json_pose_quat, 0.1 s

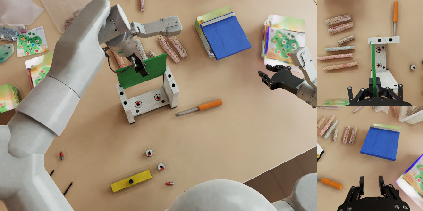R 388 -389 194, 78 31 -55, 37 -93 0, 29. L 499 -9 294, 2 -26 -97, -100 -4 -1, 5. Camera 130 64 1126, 27 -9 -96, -32 -95 0
{"right": {"position": [0.388, -0.389, 0.194], "rotation": [0.088, -0.865, -0.165, -0.465], "gripper": 0.029}, "left": {"position": [0.499, -0.009, 0.294], "rotation": [0.088, 0.715, -0.687, 0.096], "gripper": 0.005}}

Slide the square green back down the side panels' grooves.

{"right": {"rotation": [0.088, -0.865, -0.165, -0.466]}, "left": {"position": [0.498, -0.008, 0.257], "rotation": [0.090, 0.715, -0.686, 0.096], "gripper": 0.000}}
